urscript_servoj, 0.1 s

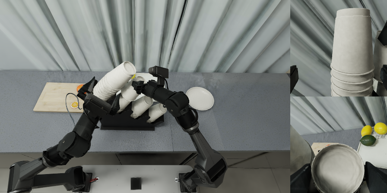R joints 35 89 -112 7 51 32, 331 -20 368, 69 58 -43, 34 -79 -51, 63. L joints -71 66 -85 75 57 -22, 257 112 426, 97 -24 -2, -20 -74 -64, 103. Camera -82 -27 883, 56 -2 -83, 1 -100 3
servoj([0.6140, 1.5489, -1.9551, 0.1195, 0.8946, 0.5585]) # right
rq_move(103) # right
servoj([-1.2373, 1.1463, -1.4916, 1.3044, 0.9936, -0.3867]) # left
rq_move(9) # left

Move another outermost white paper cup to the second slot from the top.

servoj([0.6977, 1.5384, -1.8083, 0.0027, 0.7488, 0.6581]) # right
rq_move(128) # right
servoj([-1.2373, 1.1463, -1.4915, 1.3044, 0.9915, -0.3867]) # left
rq_move(6) # left
